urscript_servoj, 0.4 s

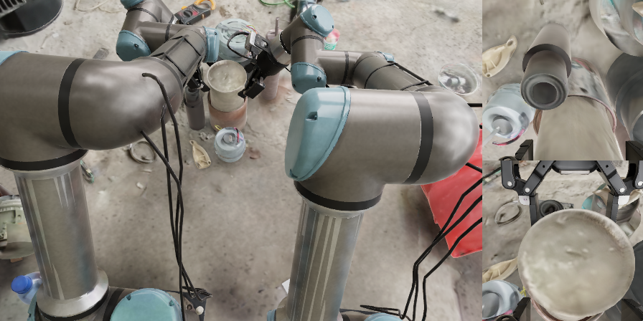R joints 93 -56 92 -131 -58 98, 657 100 202, 5 53 -84, 100 -7 1, 88. L joints 89 -56 89 -122 -121 94, 663 197 204, -2 -52 -85, 100 -6 2, 88. Camera -12 57 1034, 45 3 -89, 10 -100 2
servoj([1.6184, -0.9773, 1.6099, -2.2888, -1.0069, 1.7125]) # right
rq_move(0) # right
servoj([1.5577, -0.9729, 1.5498, -2.1321, -2.1188, 1.6349]) # left
rq_move(0) # left

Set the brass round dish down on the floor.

servoj([1.6212, -0.9702, 1.6118, -2.2995, -1.0072, 1.7158]) # right
rq_move(118) # right
servoj([1.5530, -0.9646, 1.5552, -2.1434, -2.1187, 1.6392]) # left
rq_move(118) # left
